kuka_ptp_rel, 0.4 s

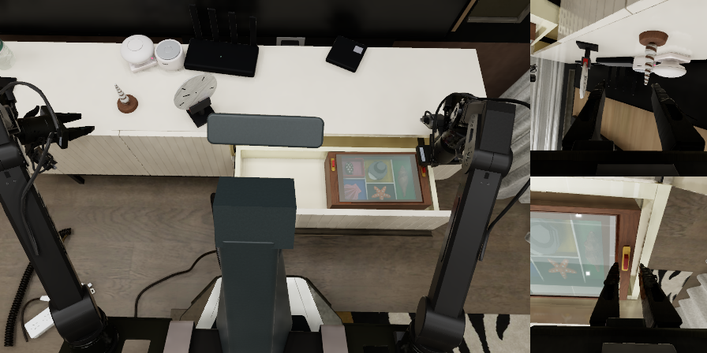R joints -17 120 -91 36 5 -17, 391 -441 145, 1 -1 -100, 6 -100 1, 23. L joints 35 113 -78 12 -68 -123, 432 434 262, 52 -61 -59, 69 71 -13, 49. Camera -5 -12 1069, 36 0 -93, 3 -100 1

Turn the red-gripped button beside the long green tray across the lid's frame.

R: PTP_REL {A1 -0.16, A2 1.12, A3 0.22, A4 -1.20, A5 0.13, A6 0.24}
R: GRIP(1.4)
L: GRIP(49.8)
